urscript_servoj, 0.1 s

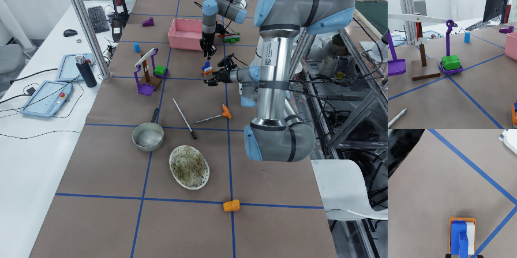R joints 23 -51 108 -105 105 214, 332 -65 137, 0 0 -100, -63 78 0, 33. L joints -1 -98 -108 -153 -45 -37, 322 141 147, 71 -47 -52, -56 -83 0, 78. Camera 366 1136 1015, 2 -59 -81, -100 -4 0
servoj([0.3982, -0.8885, 1.8763, -1.8339, 1.8410, 3.7409]) # right
rq_move(158) # right
servoj([-0.0156, -1.7029, -1.8870, -2.6674, -0.7782, -0.6456]) # left
rq_move(28) # left

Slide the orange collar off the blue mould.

servoj([0.3929, -0.8979, 1.8615, -1.8067, 1.8382, 3.7419]) # right
rq_move(157) # right
rq_move(29) # left
